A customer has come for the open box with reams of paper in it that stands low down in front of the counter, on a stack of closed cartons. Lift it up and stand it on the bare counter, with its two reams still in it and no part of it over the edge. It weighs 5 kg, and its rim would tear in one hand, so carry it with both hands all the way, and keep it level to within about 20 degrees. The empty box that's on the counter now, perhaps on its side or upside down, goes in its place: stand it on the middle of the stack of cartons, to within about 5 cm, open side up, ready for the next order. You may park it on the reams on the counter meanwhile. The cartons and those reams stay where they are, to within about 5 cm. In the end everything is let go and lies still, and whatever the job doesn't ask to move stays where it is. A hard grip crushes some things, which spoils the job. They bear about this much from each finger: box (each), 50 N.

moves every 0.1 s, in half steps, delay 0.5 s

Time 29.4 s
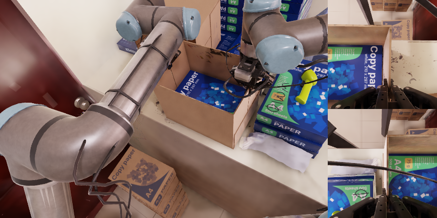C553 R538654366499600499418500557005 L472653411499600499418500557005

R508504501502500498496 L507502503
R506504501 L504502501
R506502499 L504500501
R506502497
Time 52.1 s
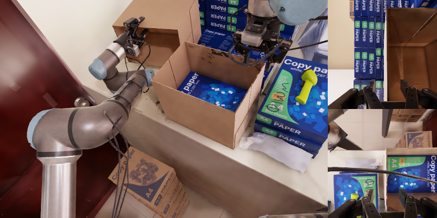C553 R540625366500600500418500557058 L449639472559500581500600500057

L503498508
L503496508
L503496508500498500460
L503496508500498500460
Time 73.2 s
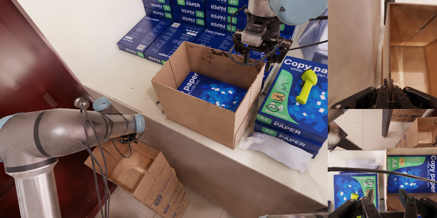C553 R540625366500600500418500557058 L407754388520597489447501415005

L500506500
L500506500
L500508498
L500500500
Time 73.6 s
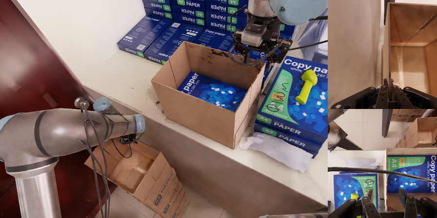C553 R540625366500600500418500557058 L407754387520597489447501415005

hold
hold
hold
L500498500500500500530
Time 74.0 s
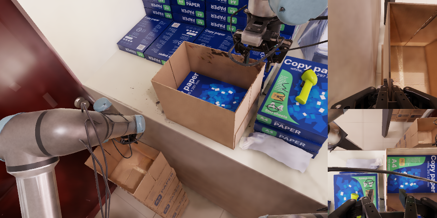C553 R540625366500600500418500557058 L407755388520597489447501415005

L500498500500500500530
L500498500500500500530
L500496500500500500530
L500478500500500500520
L500460500500500500505
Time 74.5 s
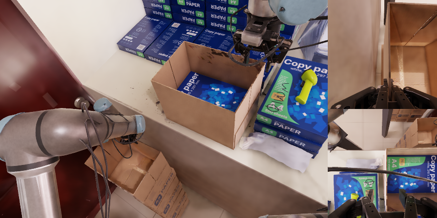C553 R540625366500600500418500557058 L407755387520597488447501415005

L497430494
L492406487
L489386482
L484376478
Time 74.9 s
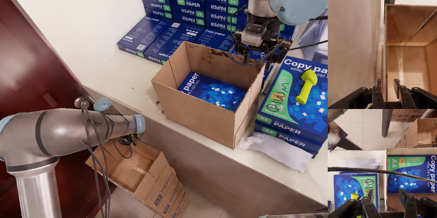C553 R540625366500600500418500557058 L407755387520597488447500415032

L484370476
L483368474
L486400480
L491432485
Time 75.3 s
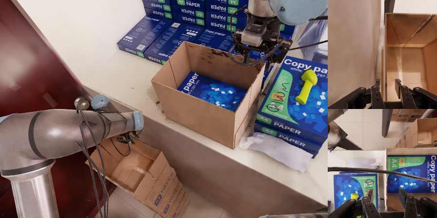C553 R540625366500600500418500557058 L407747387520597489447501415035

L494462491
L497482492
L497494494
L497500496
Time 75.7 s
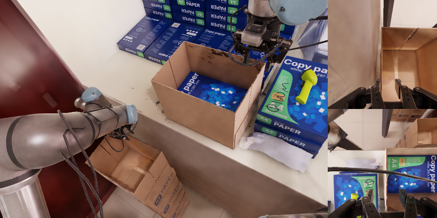C553 R540625366500600500418500557058 L405732385520597489447501415035

hold
hold
hold
hold
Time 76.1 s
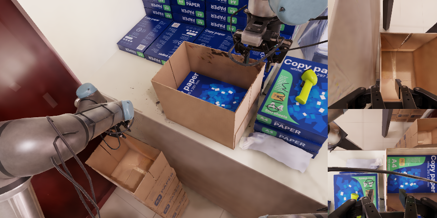C553 R540625366500600500418500557058 L404725384520597489447501415035

hold
hold
hold
hold
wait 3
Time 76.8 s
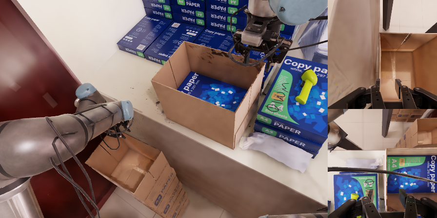C553 R540625366500600500418500557058 L404725383520597488447501415035

hold
hold
hold
hold
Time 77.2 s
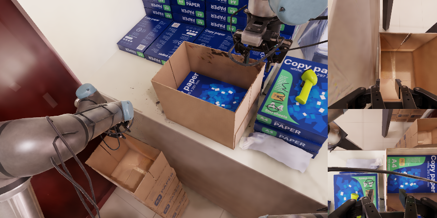C553 R540625366500600500418500557058 L404726383520597488447500415035

hold
hold
hold
hold
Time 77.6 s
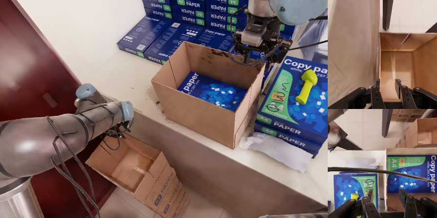C553 R540625366500600500418500557058 L404726383520597488447500415035

hold
hold
hold
hold
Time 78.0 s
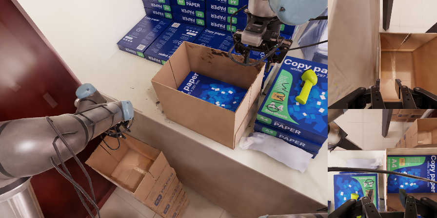C553 R540625366500600500418500557058 L404725383520597488447500415035

done
